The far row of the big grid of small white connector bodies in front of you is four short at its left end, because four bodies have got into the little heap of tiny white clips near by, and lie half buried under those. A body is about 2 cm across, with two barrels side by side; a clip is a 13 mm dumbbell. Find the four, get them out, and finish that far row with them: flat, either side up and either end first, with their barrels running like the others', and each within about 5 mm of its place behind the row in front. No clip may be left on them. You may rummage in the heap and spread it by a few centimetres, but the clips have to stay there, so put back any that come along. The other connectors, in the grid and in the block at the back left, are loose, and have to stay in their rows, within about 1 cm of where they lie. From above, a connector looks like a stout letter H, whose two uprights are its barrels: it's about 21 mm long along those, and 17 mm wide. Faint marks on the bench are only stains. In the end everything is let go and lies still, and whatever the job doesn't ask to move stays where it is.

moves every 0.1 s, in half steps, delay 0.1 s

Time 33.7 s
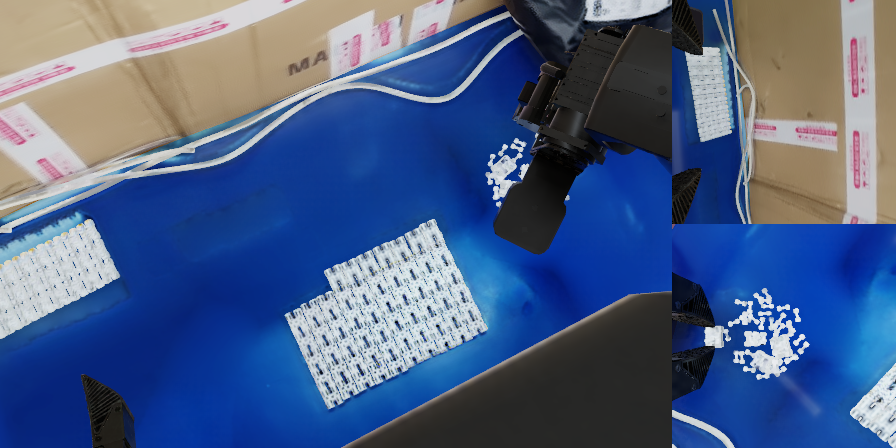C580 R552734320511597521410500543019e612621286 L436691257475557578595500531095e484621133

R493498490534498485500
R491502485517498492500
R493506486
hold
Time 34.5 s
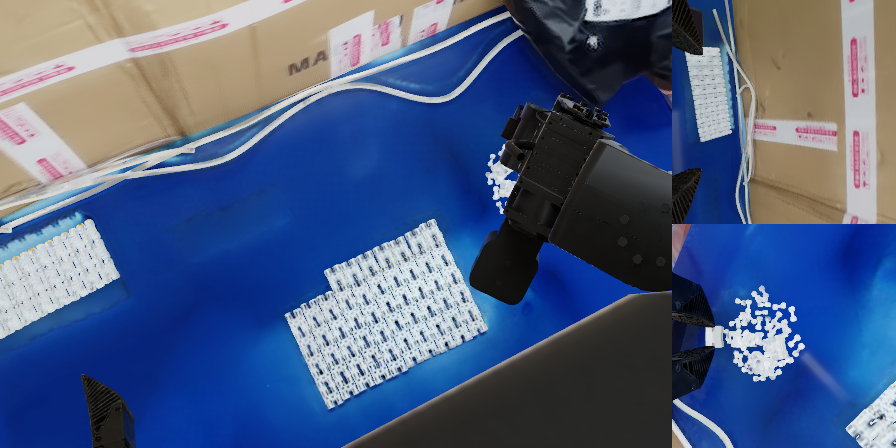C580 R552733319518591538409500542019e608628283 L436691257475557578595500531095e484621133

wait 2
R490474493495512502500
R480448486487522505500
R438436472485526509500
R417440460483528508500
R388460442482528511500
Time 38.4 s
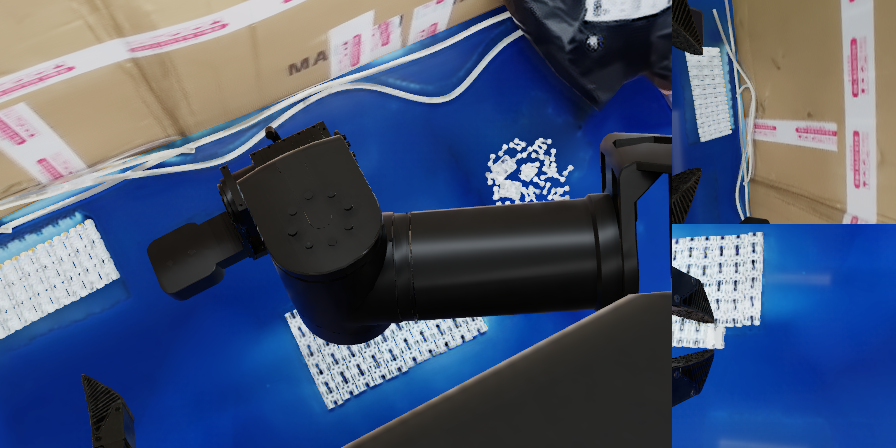C580 R495737280508598483458519589027e560646272 L436691257475557578595500531095e484621133

Re502496510
R500498504
hold
hold
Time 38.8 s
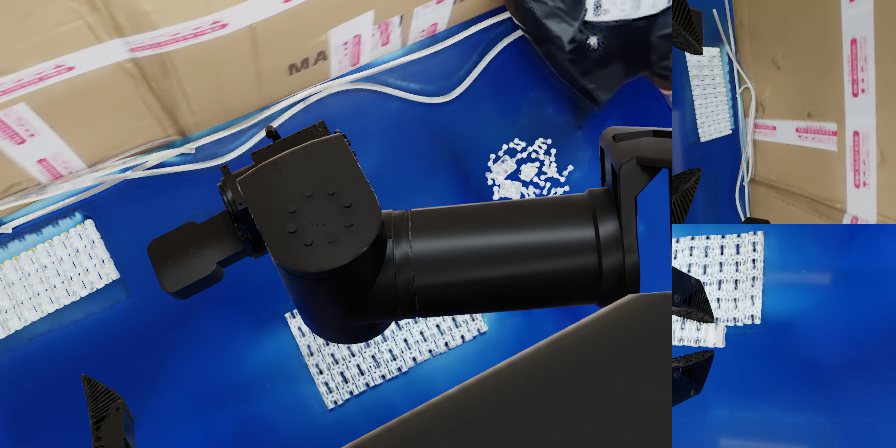C580 R495737281508598483458519589027e560645273 L436691257475557578595500531095e484621133

hold
hold
hold
hold
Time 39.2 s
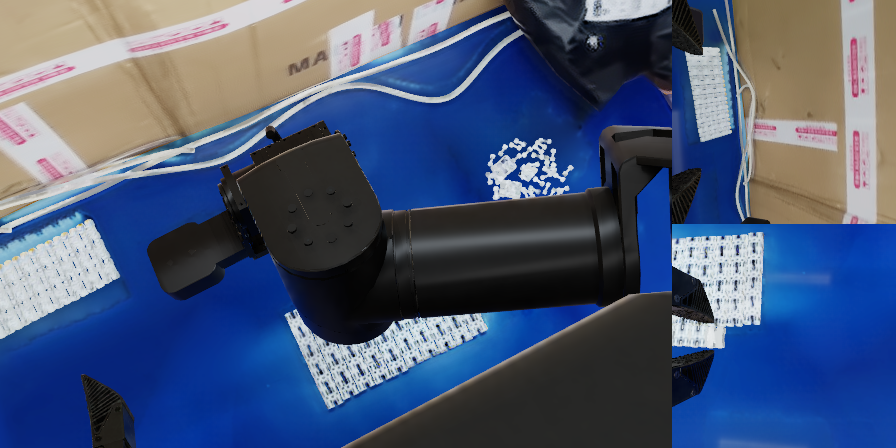C580 R495737281508598483458519589027e560645273 L436691257475557578595500531095e484621133

R500494500
R499486502
R510482511499480502500
R521482521500460504500
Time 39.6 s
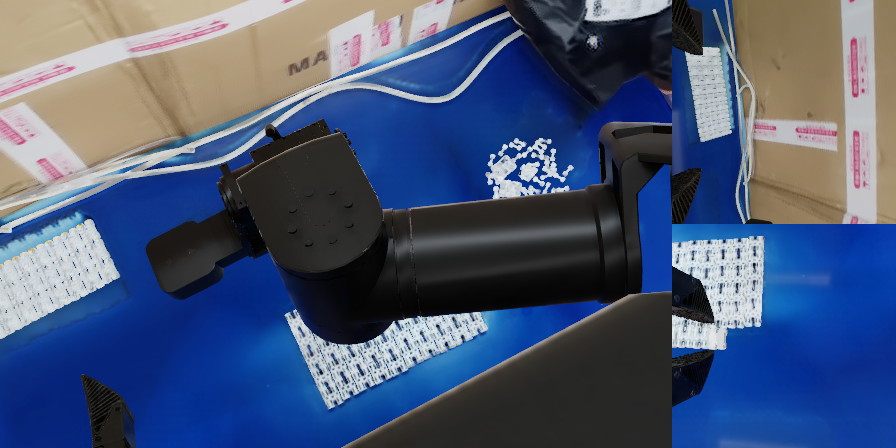C580 R495735280508598483455519587027e562645275 L436691257475557578595500531095e484621133

R544488538502448505500
R553490547504444506500
R562492553504442506500
R560494552504442506500
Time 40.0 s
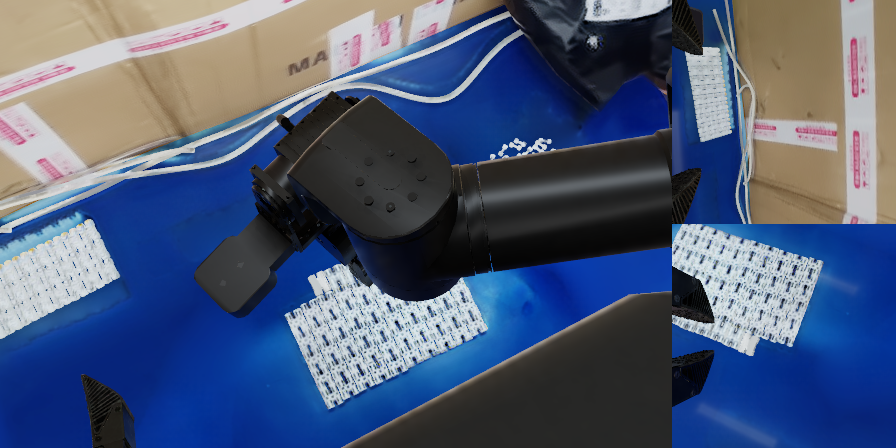C580 R502733286509599487425516565027e573640283 L436691257475557578595500531095e484621133

R561496554504442506500
R561498554504442506500
R563498555504442506500
R561498554502444505500
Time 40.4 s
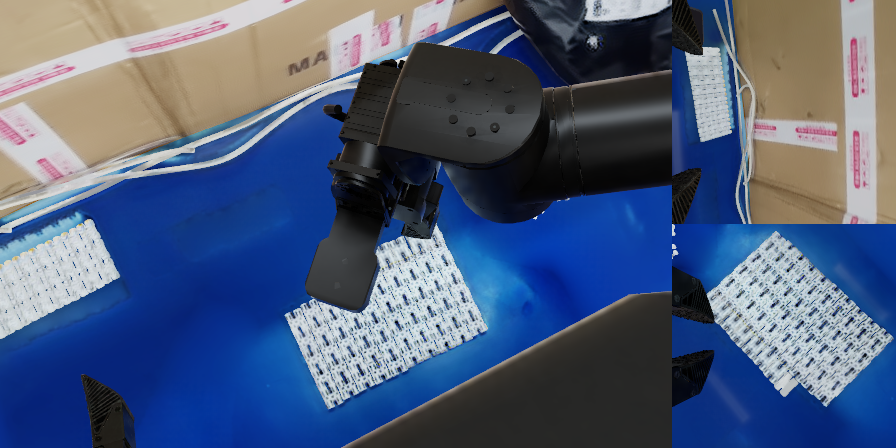C580 R513732295508599492404510527027e585631292 L436691257475557578595500531095e484621133

R561498554503444503500
R559498558505442504500
R560500556504442506500
R559500558504444506500
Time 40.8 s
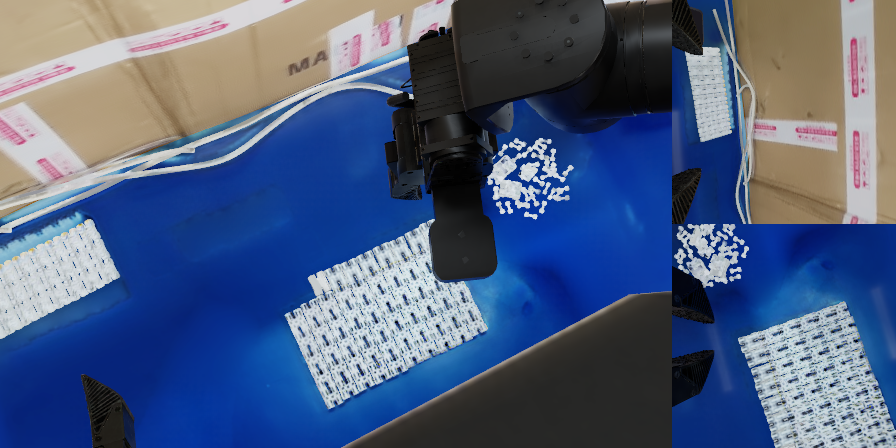C580 R524732303505600496401504484027e592622298 L436691257475557578595500531095e484621133

R559502558505444504500
R558504555505442504500
R544506542505452504500
R533508533503462503500
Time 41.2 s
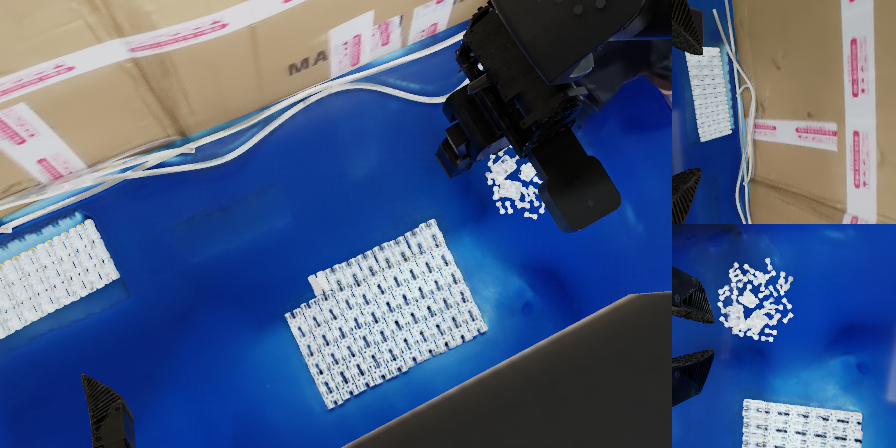C580 R534733313501600499416501446027e595615302 L436691257475557578595500531095e484621133

R515504516501480503500
R507500510
hold
hold
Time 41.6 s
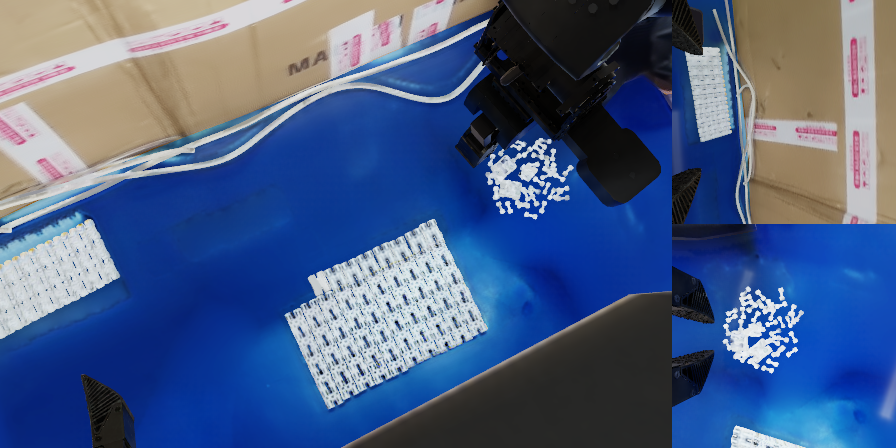C580 R537734316500600500423500436027e595613303 L436691257475557578595500531095e484621133

hold
R501510494500498500500
R501518487500496500500
R501518483
R505514485
R508510488
